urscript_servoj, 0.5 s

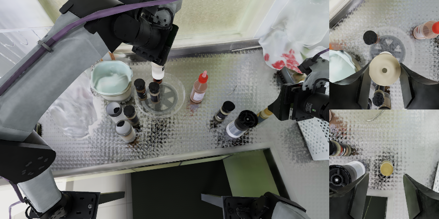R joints -20 69 55 -36 -23 -25, 303 -365 160, 69 16 -70, 23 -97 1, 57. L joints -37 118 127 -58 -6 -4, 416 18 241, 58 -32 -75, -50 -87 -2, 44. Camera 65 -13 618, 42 1 -91, 3 -100 0
servoj([-0.3488, 1.1972, 0.9627, -0.6328, -0.3991, -0.4403]) # right
rq_move(88) # right
servoj([-0.6397, 2.0509, 2.2200, -1.0189, -0.0965, -0.0703]) # left
rq_move(125) # left

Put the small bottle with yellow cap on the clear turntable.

servoj([-0.3618, 1.2100, 0.9129, -0.5772, -0.4188, -0.4555]) # right
rq_move(85) # right
servoj([-0.6247, 2.0560, 2.1707, -0.9007, -0.0459, -0.0452]) # left
rq_move(169) # left
